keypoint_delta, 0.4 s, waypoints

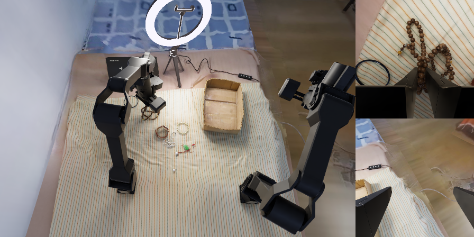R 441 561 388, 39 69 61, 86 -3 -51, 86. L -121 782 494, 1 100 0, 72 0 -69, 8. Camera 831, 1 88 48, 100 -2 0

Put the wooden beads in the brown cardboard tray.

R509496495500499499500500499 L500482499494500506505500496
